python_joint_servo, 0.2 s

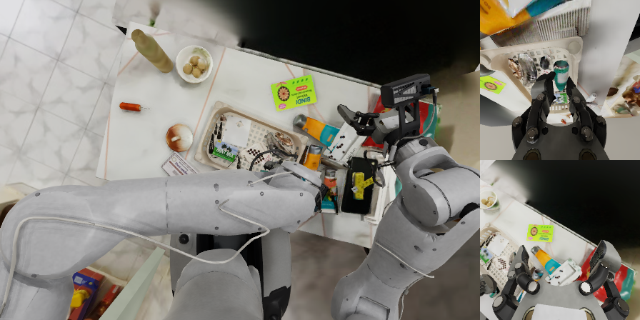R joints -87 -74 113 -118 -57 -25 66, 453 -341 174, 78 23 -58, 27 -96 -1, 121. L joints 7 -104 16 -73 22 -29 -71, 270 -139 63, 0 0 -100, -86 51 0, 19. Camera 359 -63 705, -7 0 -100, -4 -100 0
right.servo_j([-1.525, -1.291, 1.978, -2.059, -0.994, -0.442, 1.156])
right.gripper.move(0.121)
left.servo_j([0.123, -1.819, 0.272, -1.282, 0.386, -0.498, -1.234])
left.gripper.move(0.019)

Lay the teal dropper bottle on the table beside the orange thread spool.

left.servo_j([0.080, -1.739, 0.252, -1.382, 0.358, -0.490, -1.259])
left.gripper.move(0.000)
